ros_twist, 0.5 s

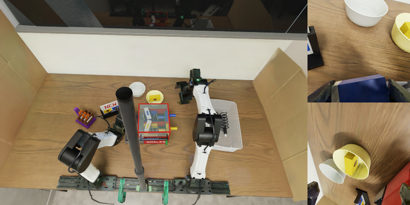R 493 -179 157, 33 42 -84, -88 -20 -44, 86. L 387 115 83, 85 -11 -51, 0 -97 23, 55. Camera -112 -36 1008, 54 0 -84, 3 -100 2

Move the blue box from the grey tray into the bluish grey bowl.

right_twist: {linear: {x: -0.031, y: -0.044, z: 0.025}, angular: {x: 0.03, y: -0.11, z: -0.02}}
right_gripper: {position: 0.092}
left_twist: {linear: {x: 0.069, y: 0.014, z: 0.065}, angular: {x: 0.15, y: -0.03, z: -0.10}}
left_gripper: {position: 0.014}
